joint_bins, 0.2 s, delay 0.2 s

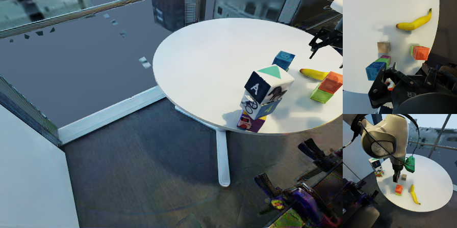R joints -40 16 6 -129 -2 144 -140, 449 -301 158, 0 1 -100, -95 -30 0, 88. Camera 275 413 539, 56 -27 -78, -50 -86 -6

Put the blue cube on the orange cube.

135 132 130 137 127 123 137 255
